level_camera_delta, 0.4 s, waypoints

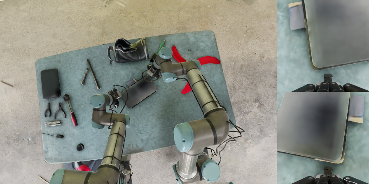R 96 1208 285, -19 96 -20, -71 0 70, 0. L -152 1207 110, 25 96 12, 43 0 -90, 0. Camera 1233, 0 99 13, 100 0 0

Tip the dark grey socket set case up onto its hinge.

R498508498500500500500 L503508502500500500500
